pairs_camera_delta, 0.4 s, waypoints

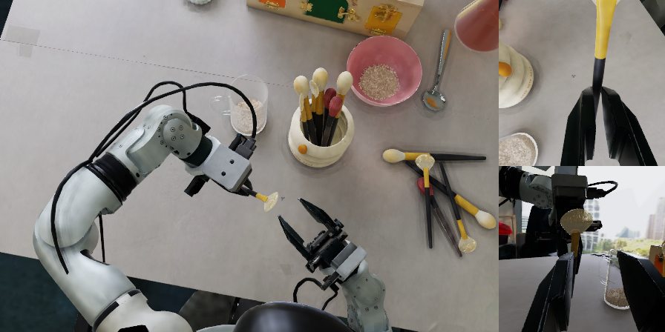R 67 70 771, -67 -72 -20, 71 -69 13, 34. L -7 35 811, 62 51 59, -56 82 -12, 7. Camera 908, 0 -25 -97

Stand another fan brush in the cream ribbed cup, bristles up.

R: position x=-4 y=+3 z=+1 rotation rx=-0.4 ry=-0.4 rz=-0.5 grip=+1 | L: position x=+19 y=+2 z=-5 rotation rx=-0.8 ry=+3.1 rz=+0.0 grip=-7
